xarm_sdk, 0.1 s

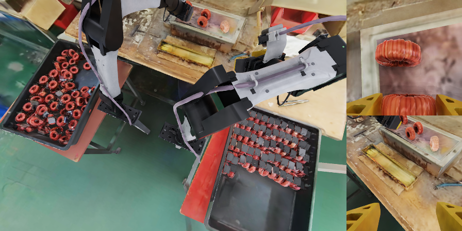R 290 -260 267, 60 62 -51, 71 -70 -2, 54. L 542 60 136, 68 -14 -72, -21 -98 -1, 50. Camera -77 -168 654, 23 12 -96, 41 -91 -1
right.set_servo_cartesian([290.0, -259.5, 266.8, -178.3, -59.5, 43.8])
right.set_gripper_position(489)
left.set_servo_cartesian([542.0, 59.8, 136.3, -179.3, -43.7, -12.4])
left.set_gripper_position(449)

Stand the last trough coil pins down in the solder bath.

right.set_servo_cartesian([290.1, -259.6, 266.9, -178.2, -59.5, 43.8])
right.set_gripper_position(485)
left.set_servo_cartesian([542.3, 59.8, 136.3, -179.3, -43.8, -12.4])
left.set_gripper_position(683)
